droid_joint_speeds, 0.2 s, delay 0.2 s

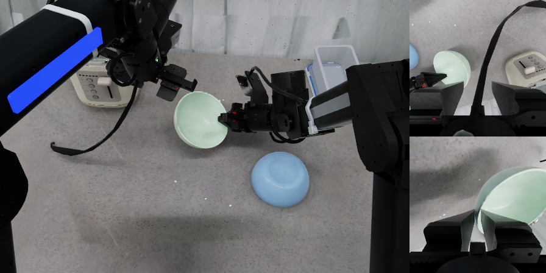R joints 10 129 68 13 -37 12, 465 -67 78, 41 69 -60, -34 72 60, 9. L joints -25 115 107 -63 -5 1, 423 74 238, 27 -5 -96, 42 90 7, 47. Camera -5 1 748, 54 -3 -84, -3 -100 2

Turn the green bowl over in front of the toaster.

[0.08, 0.08, -0.19, 0.71, 0.01, 0.33, 1.00, 0.00, 0.00, 0.00, 0.00, 0.00, 0.00, 0.48]
